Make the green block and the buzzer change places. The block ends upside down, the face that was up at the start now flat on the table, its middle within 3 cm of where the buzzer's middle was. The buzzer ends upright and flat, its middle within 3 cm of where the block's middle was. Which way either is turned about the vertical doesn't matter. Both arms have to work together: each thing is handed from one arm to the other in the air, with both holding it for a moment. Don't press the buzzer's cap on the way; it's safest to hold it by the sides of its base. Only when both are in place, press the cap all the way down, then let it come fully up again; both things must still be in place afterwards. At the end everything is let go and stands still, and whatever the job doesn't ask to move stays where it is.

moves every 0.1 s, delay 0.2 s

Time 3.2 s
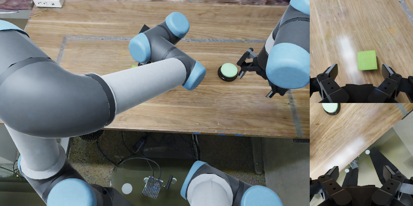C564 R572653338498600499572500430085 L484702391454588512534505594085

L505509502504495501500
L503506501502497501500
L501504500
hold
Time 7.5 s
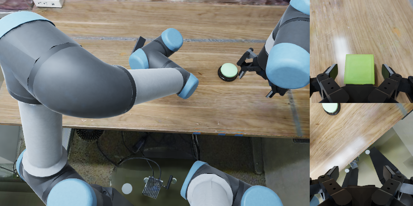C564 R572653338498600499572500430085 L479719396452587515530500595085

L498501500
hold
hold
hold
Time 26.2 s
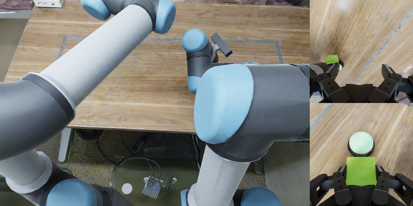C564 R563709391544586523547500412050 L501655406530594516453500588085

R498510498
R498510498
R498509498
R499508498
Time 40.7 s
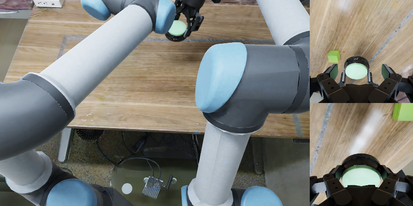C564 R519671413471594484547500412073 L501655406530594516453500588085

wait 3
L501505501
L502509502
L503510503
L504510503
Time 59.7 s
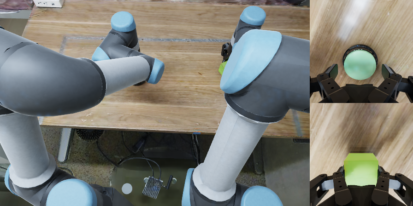C564 R580719400500600500546500411050 L478718396505600503453500588085

R504501504 L502495502
R503501503 L502495502500500501500
R502502502 L502496501
R502502502 L502496501
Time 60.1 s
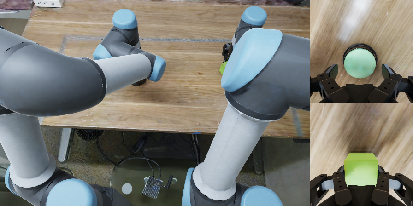C564 R581720401500600500546500411050 L479717396504600501453501588085

R502502502 L502496501500500501500
R501503502 L502495502
R501503501 L502495502
R501503501 L502496501500500500500
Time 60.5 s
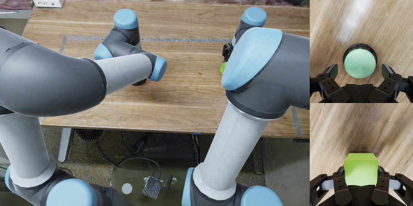C564 R582721401500600500546500411050 L479717396502600501453500588085

R501502501 L502496501
R501502501 L502495501500500501500
R501503501 L502495502
R501503501 L502495502
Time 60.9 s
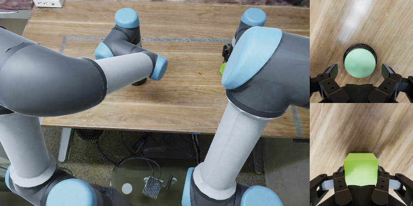C564 R582722401500600500546500411050 L479716396501600500453500588085

R501503501 L502495502500500500500
R501502501 L502496501
L502496501
L502497501
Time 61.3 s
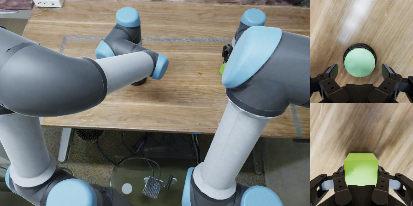C564 R582722401500600500546500411050 L479716396500600500453500588085

L502497501
L501498501
hold
hold
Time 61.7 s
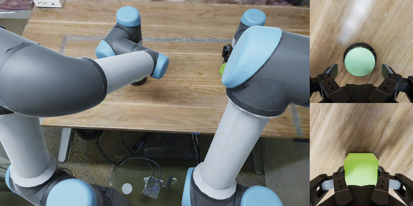C564 R582722401500600500546500411050 L479715396500600500453500588085

hold
R500500500500500500534
R500500500500500500534
R500494500500500500534
R501488500500500500528
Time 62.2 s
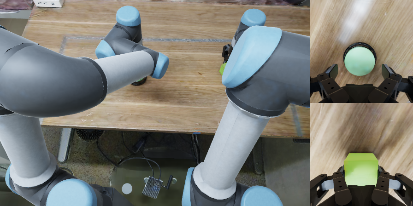C564 R582722401500600500546500411054 L479715396500600500453500588085

R501483500500500500515
R501482501
R500487502
R500486502
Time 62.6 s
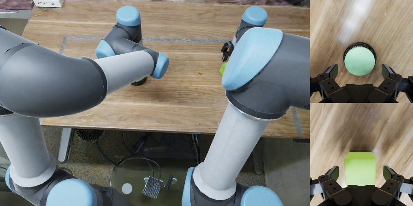C564 R582719401499600499546500411084 L479715396500600500453500588085

R500484502
R501479502
R501479502
R500485502
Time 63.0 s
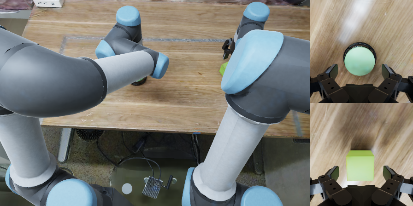C564 R582714401499600499546500411084 L479715396500600500453500588085

R500491502
R500496502
R500496502
R500496502
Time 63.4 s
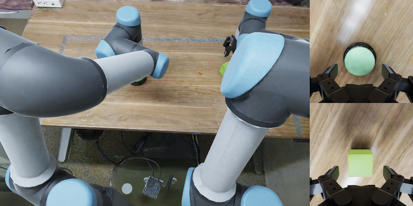C564 R582711401499600499546500411084 L479715396500600500453500588085

R500497501
hold
hold
hold
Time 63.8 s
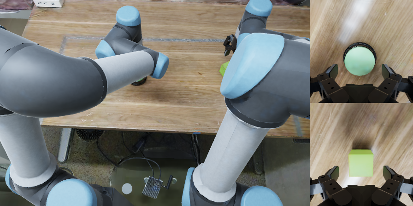C564 R582711401500600500546500411084 L479715396500600500453500588085

hold
L500500500500500501460
L500500500500500501460
L500500500500500500460
L500501500500500500460
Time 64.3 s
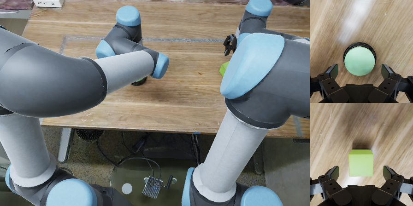C564 R582710401500600500546500411084 L479715396500600500453500588069

L500501500500500500460
L500501499500500500460
L501503499500500500470
L500505499500500500485
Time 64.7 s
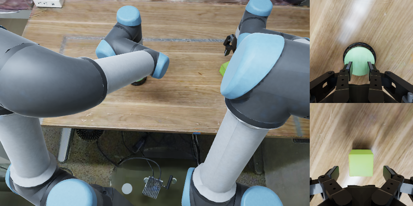C564 R582710401500600500546500411084 L479715397500600500453500588015

L500507500
L499507499
L499508499
L499507498
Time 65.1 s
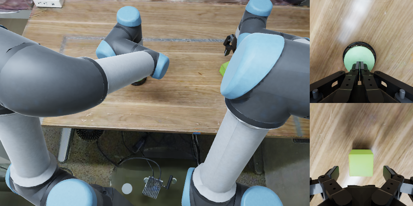C564 R582710401500600500546500411084 L480716397500600501453500588001

L499507498
L499507498
L499507498
L499508498
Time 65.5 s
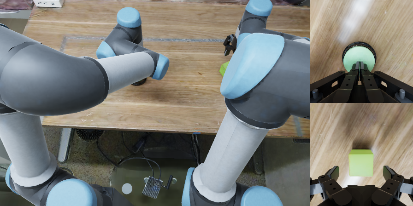C564 R582710401500600500546500411084 L480717397500600501453499588001

L499507498
L499508498
L499507498
L499508498
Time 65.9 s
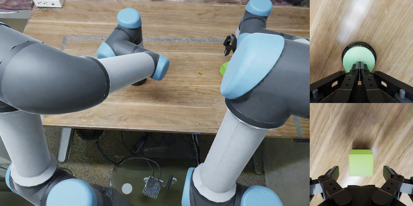C564 R582710401500600500546500411084 L480718397501600501453499588001

L499507497
L499508497
L499507497
L499506498
